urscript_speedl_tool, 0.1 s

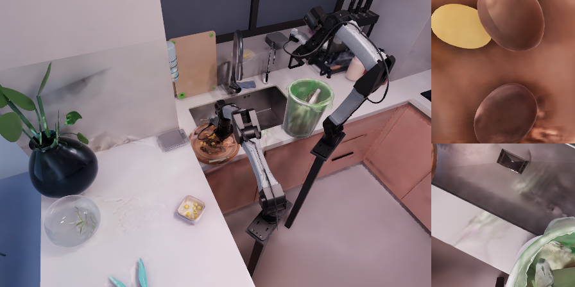R 357 651 1039, -36 88 31, 65 0 76, 98. L 42 1091 974, -4 99 14, 73 -6 68, 28. Camera 969, 0 76 65, 100 0 0

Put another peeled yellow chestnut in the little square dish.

speedl(in_tool([0.000, 0.000, 0.000, 0.00, 0.00, 0.00]), a=5) # right
rq_move(0) # right
speedl(in_tool([0.003, 0.005, -0.001, 0.00, 0.00, 0.00]), a=5) # left
rq_move(195) # left
